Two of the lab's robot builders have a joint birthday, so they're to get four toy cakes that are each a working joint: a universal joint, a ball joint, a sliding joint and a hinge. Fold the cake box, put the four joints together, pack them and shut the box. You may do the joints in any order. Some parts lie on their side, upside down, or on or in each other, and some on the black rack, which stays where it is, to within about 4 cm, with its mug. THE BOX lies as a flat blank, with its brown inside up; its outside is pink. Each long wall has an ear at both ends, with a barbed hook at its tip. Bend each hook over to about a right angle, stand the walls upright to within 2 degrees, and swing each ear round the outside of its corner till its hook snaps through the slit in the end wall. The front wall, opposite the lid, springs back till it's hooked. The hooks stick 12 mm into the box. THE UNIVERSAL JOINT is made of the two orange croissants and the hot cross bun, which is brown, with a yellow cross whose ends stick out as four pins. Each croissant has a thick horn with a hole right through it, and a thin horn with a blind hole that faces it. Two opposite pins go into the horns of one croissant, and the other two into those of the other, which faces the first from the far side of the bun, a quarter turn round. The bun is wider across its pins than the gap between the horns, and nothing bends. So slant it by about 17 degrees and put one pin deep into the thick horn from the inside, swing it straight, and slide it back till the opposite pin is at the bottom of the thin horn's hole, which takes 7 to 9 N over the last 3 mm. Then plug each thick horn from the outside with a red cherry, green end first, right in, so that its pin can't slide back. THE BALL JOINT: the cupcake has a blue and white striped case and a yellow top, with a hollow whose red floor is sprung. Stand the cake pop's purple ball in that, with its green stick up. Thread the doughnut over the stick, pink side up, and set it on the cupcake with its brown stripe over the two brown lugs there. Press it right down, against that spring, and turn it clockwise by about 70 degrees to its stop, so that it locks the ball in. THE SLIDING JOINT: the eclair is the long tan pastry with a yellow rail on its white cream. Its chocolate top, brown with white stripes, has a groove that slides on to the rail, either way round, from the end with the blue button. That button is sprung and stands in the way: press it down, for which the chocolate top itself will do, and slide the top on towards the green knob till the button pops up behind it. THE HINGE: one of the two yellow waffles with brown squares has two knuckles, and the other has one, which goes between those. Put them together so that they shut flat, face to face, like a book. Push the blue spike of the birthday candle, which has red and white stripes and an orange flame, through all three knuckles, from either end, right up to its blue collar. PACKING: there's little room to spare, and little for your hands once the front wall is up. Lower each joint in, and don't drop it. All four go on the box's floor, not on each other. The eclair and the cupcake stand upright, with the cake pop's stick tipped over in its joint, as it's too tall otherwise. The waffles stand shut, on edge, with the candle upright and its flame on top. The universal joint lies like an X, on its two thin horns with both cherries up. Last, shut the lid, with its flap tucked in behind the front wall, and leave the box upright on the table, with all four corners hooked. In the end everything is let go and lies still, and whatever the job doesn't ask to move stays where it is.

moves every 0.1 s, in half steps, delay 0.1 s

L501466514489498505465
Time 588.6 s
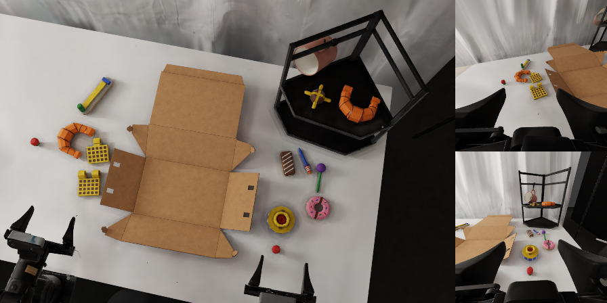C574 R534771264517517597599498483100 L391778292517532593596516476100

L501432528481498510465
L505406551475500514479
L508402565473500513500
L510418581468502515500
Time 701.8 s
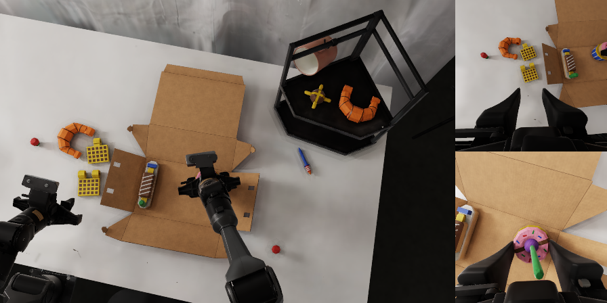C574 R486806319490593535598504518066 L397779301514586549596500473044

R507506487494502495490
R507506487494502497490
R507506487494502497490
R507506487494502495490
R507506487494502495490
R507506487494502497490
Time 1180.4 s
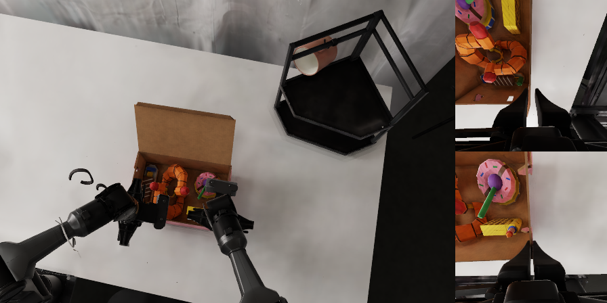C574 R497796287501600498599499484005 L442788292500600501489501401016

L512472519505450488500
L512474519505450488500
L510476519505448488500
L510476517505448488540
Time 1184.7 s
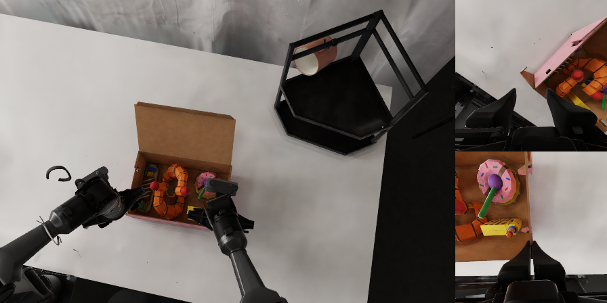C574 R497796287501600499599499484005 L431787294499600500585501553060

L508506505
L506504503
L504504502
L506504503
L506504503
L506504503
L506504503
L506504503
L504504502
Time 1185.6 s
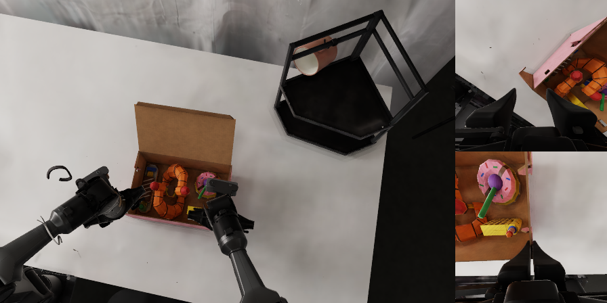C574 R497796287501600499599499484005 L432787294499600500584501554060

hold
hold
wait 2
L502512500
L502522500
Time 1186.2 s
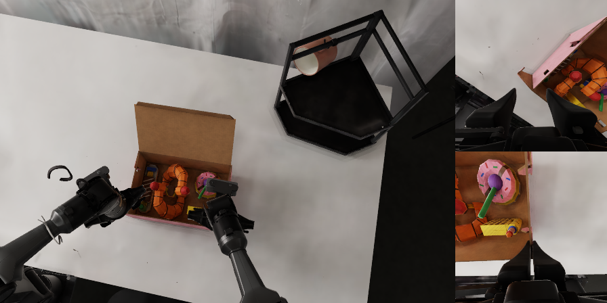C574 R497796287501600499599499484005 L432788294500600500584500554060

L502526500498500498500
L500518502
L502514502
L500514502
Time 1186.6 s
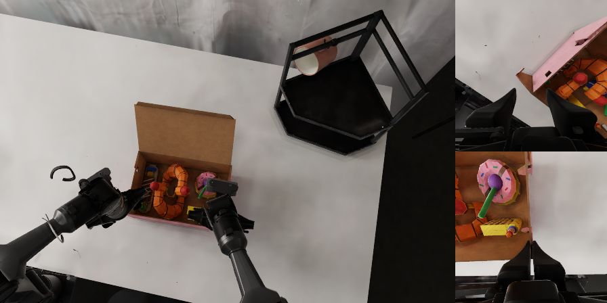C574 R497796287501600499599499484005 L433792294500600499584500555060

L500516502
L500518502
L500516502500504498500
L500510502
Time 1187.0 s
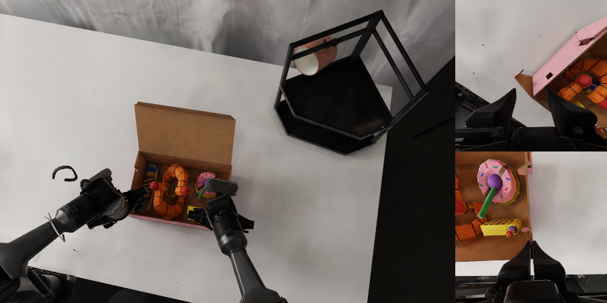C574 R497796287501600499599499484005 L433795294501600499584500555060

L500504502
hold
hold
hold
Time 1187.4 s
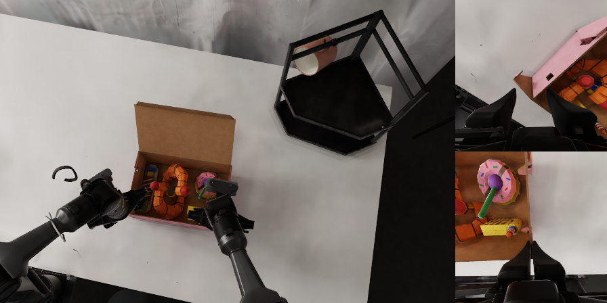C574 R497796287501600499599499484005 L433795295501600499584499554060

hold
L504500502500500500480
L508500505500500500480
L503500506502516500491
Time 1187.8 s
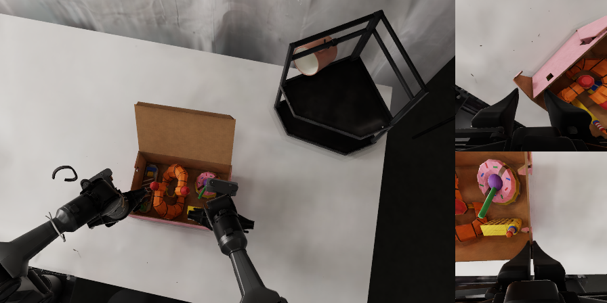C574 R497796287501600499599499484005 L432796294501600499584500553041

L499498510502532500500
L497496512504544498500
L495494514504548498500
L496496516504550500500
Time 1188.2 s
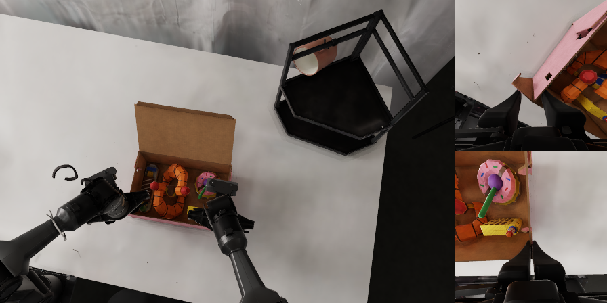C574 R497796287501600499599499484005 L432796295501600498593500536041

L496496516504550500500
L496496516504550498495
L498494518504550498495
L500494518504550498494
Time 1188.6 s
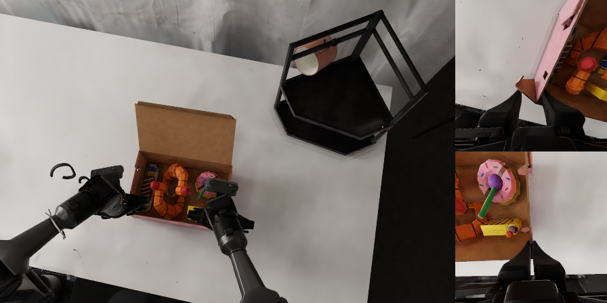C574 R497796287501600499599499483005 L431796296501600498600500509037

L502494516504550498500
L507494513504536500491
L509494509502522500492
L509494507502510500490
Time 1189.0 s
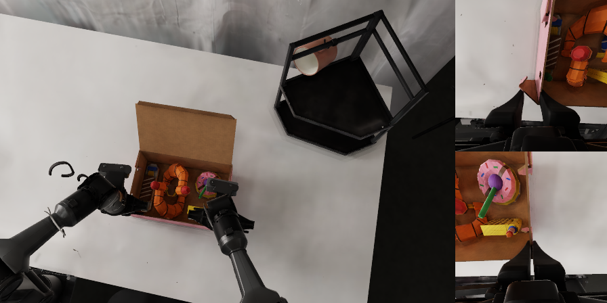C574 R497796287501600499599499483005 L431796298501600499599499487027

L510494505502504500493
L510494505502502500493
L508494505
L508494505502500500493
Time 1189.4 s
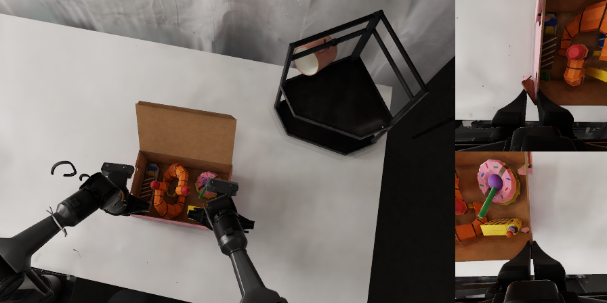C574 R497796287501600499599499483005 L432796298501600498599498485018

L510494505502500500495
L510494505502500500492
L512494503502500500494
L508494505
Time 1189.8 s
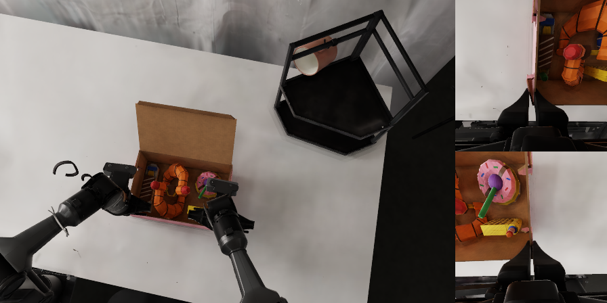C574 R497796287501600499599499483005 L433796297502600498599498484009

L506494505
L503494506
L503494506
L503494506
L503494506
L503494506
L503494506
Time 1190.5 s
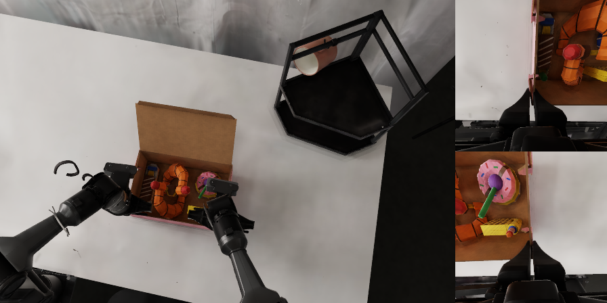C574 R497796287501600499599499483005 L433796297501600498599499485008

L504496504
L504496504
L504496504
L504496504
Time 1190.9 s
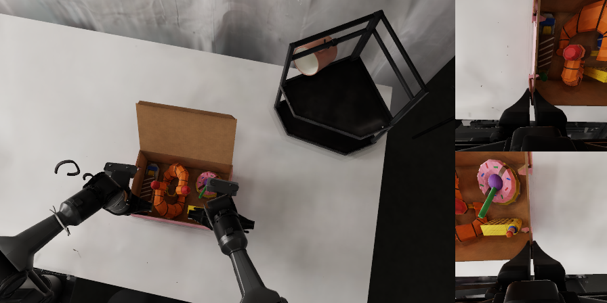C574 R497796288501600499599499483005 L434796298501600498599499486008

L504496504
L504496504
L502496504
L502496502
L502496502
L502496502
L502496502
L502496502502500498492
L502496502502500498492
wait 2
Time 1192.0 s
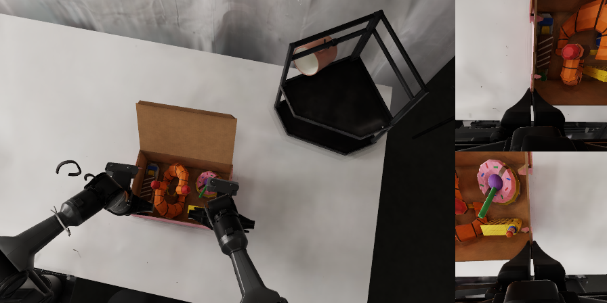C574 R497796288501600499599499483005 L434796298501600499599499484005

hold
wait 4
R498500500500500500515
R498500500500500500515
R500500498500502500511
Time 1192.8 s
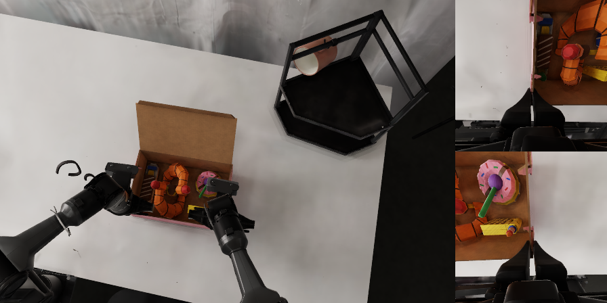C574 R497795288500600500599499484018 L434796298500600499599499485005

hold
R500504498
R500506496
R500478496
R500450496
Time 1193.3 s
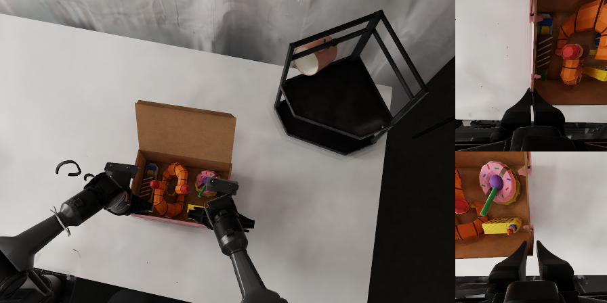C574 R497794289500600501599500484019 L434796298500600499599499485005

R499440510506492501500
R498446520510480501500
R497460534512468499500
R498466542512462499500
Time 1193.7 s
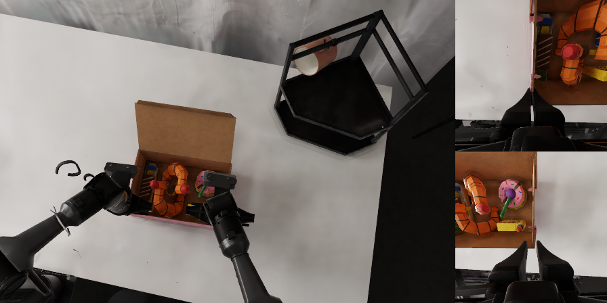C574 R495784293498600508600503494019 L434796298500600499599499485005

R500470546512460497500
R501474548513460495500
R501478548511462493522
R503478549511462491522
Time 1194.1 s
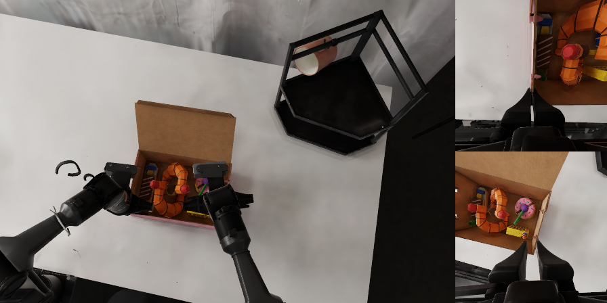C574 R494777301495598518598502519030 L434796298500600499599499485005

R503478549511462489511
R505478549513460489500
R506476547513462489500
R507476547513462487500
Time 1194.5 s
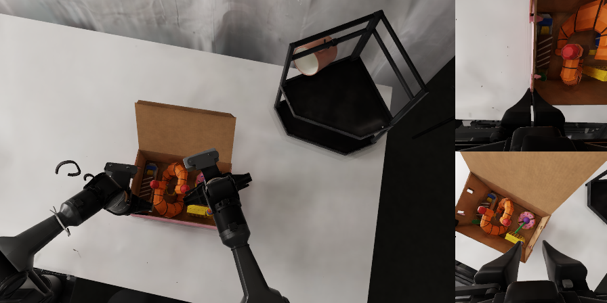C574 R493770310494596527591494542040 L434796298501600499599499485005

R507474547513462487500
R507474547513462485500
R508474545513464485500
R510476545514464483500
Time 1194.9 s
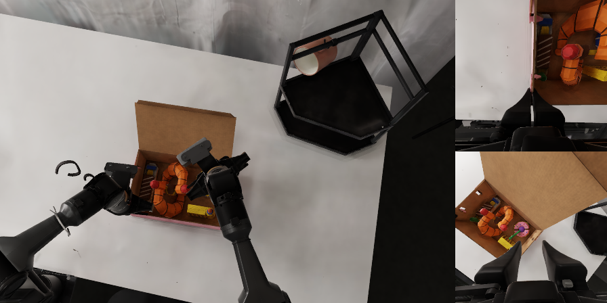C574 R493763318492593537578483560040 L434796298501600499599499485005

R510476543514464481500
R512474543514464481500
R512474541514466481500
R512472541514466479500
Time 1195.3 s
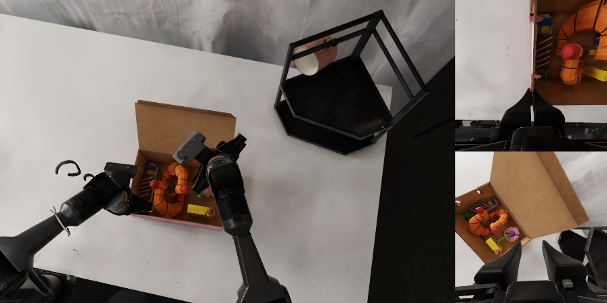C574 R494756325492589545561468573040 L434796298501600499599499485005

R512472539514468479500
R514474540514468477500
R514474538514468477500
R514474538514468475500
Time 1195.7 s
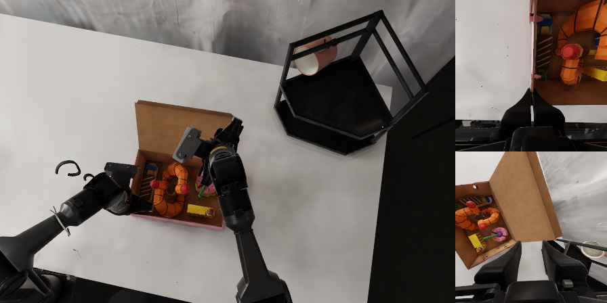C574 R495748332491584554540453579040 L434796298501600499599499485005

R515472536514470475500
R517472536515470473500
R513492531510480481500
R511510527503488488500
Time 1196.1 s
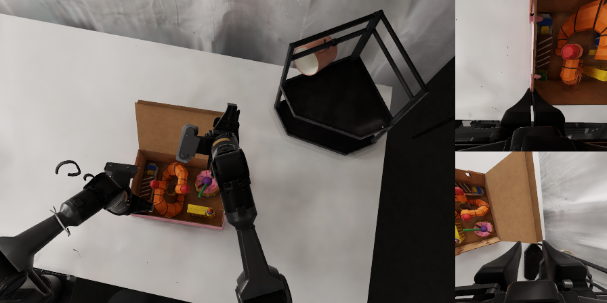C574 R497741337491578561518441578040 L434796298501600499599499485005

R508522525499496494500
R505524527500498496500
R504522524500498498500
R503522526502498498500
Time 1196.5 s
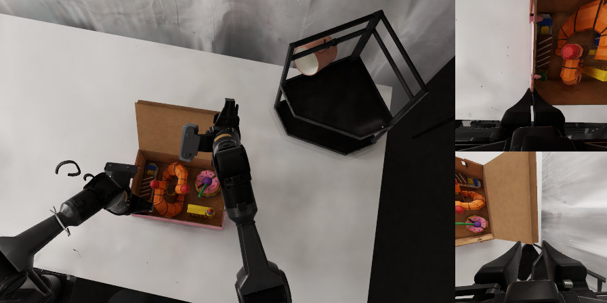C574 R497743339492578562513439579040 L434796298501600499599499485005

R504520520
R502516516
R503516510
R503518510
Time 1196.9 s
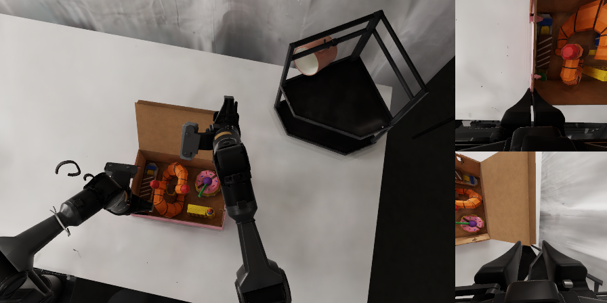C574 R497743341492577563510438578040 L434796298501600499599499485005

R503518510
R503518510
R503518508
R503516508
R503514506
R503516506
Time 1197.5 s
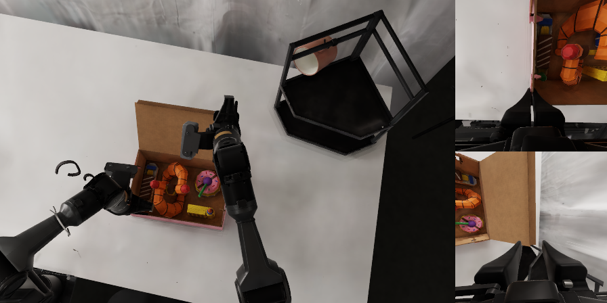C574 R497743341492577563510438578040 L434796298501600499599499485005

R503514506
R503514506
R502514504
R502512504
R502512504
R502512504
R502512504
R502512504
R502512504
R502512504
R502510502
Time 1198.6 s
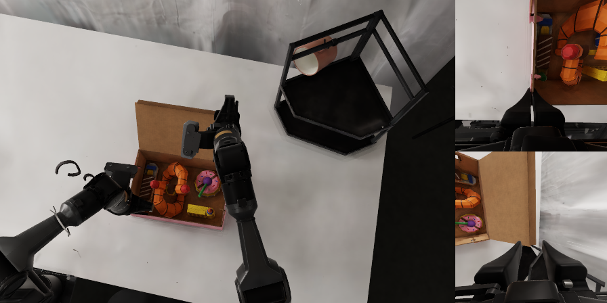C574 R498744342492578563511438578040 L434796298501600499599499485005

R500506500
R498504500
hold
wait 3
R497512510
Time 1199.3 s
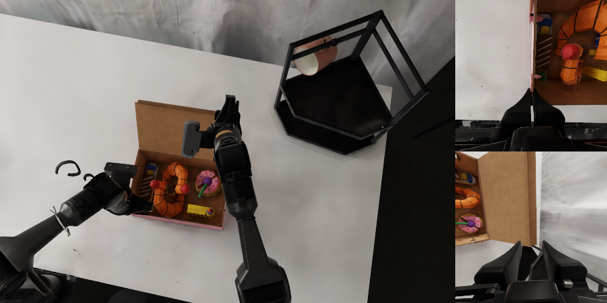C574 R498745342492578562512439578040 L434796298501600499599499485005

R496520518
R498522520
R499514514
R501508512
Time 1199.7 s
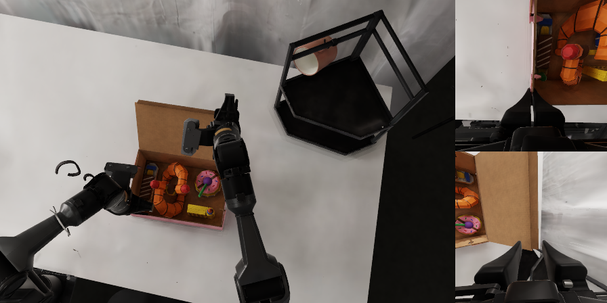C574 R497749345493578562512439579040 L434796298501600499599499485005

R499508512
R499510514504500500500
R499510514
R499510514
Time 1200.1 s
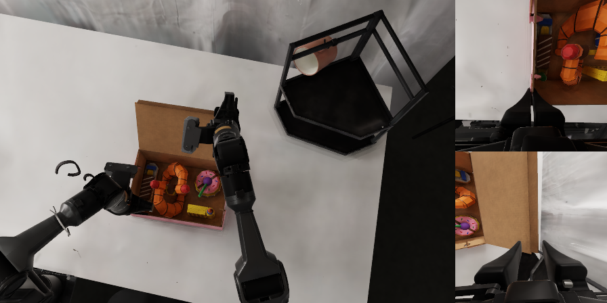C574 R497750346492578563512438578040 L434796298501600499599499485005

R499510510
R501506506
R502502502
hold
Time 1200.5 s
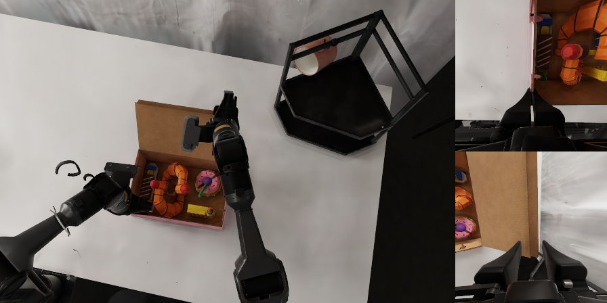C574 R497752348492577563512438578040 L434796298501600499599499485005

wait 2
R502500500500500502495
R500498500500500502495
R500500500500500500492
R498500500500500500492
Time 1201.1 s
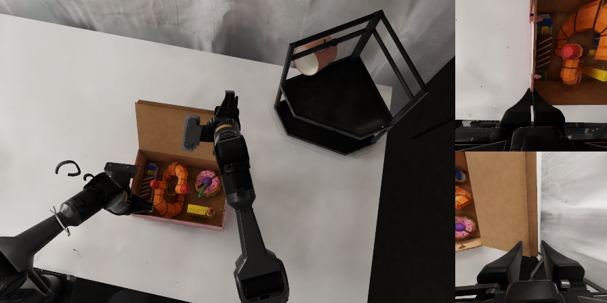C574 R497752348492577563512438577033 L434796298501600499599499485005

R498500500500500500492
R498500500500500500492
R498500500500500500492
R496500500500500500492
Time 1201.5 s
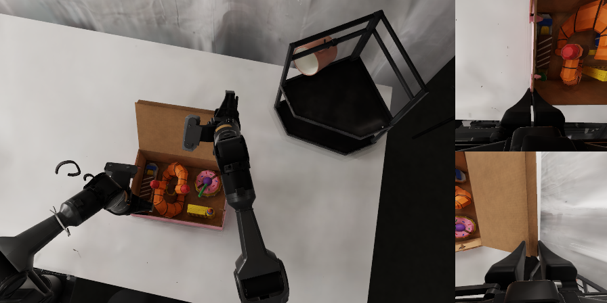C574 R497751348492577563513438577021 L434796298501600499599499485005

R496500498500498500492
R496502496498498500492
R496504496496498500493
R497506494496498500495
